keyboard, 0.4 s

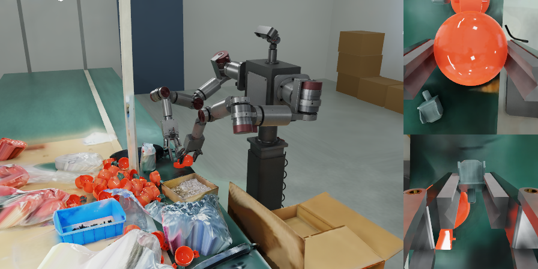R -145 791 1816, 15 91 -39, -93 0 -36, 21. L -74 782 1748, -23 84 49, 91 1 41, 58. Camera 854, 0 34 94, 100 0 0

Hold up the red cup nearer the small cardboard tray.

R> d9 r1 s2 q2 x14 L> a6 r3 w1 i3 q2 j1 x16
